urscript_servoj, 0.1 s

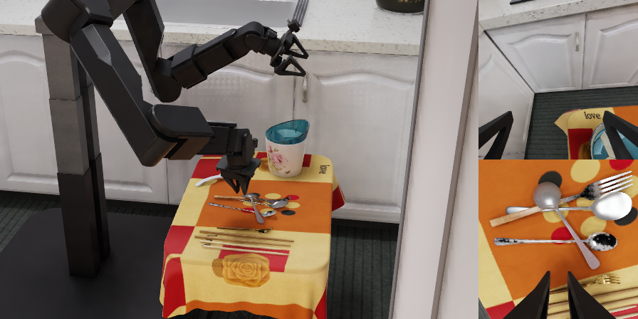R joints -48 33 87 -86 -48 15 56, 487 -106 84, 6 20 -98, 97 -26 1, 18. L joints 13 -12 1 109 3 -1 -63, 608 277 305, 86 10 -51, 2 -98 -18, 99. Torso joints 123. Base. Camera 759 -1799 1052, -14 88 -46, 99 16 0
servoj([-0.8333, 0.5810, 1.5112, -1.5064, -0.8393, 0.2625, 0.9773]) # right
rq_move(208) # right
servoj([0.2307, -0.2176, 0.0156, 1.8993, 0.0516, -0.0260, -1.0996]) # left
rq_move(2) # left
set_torso([0.123])
set_base([0.000, 0.000, 0.0000])

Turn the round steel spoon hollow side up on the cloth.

servoj([-0.9298, 0.5010, 1.5816, -1.3697, -0.7539, 0.5795, 0.8161]) # right
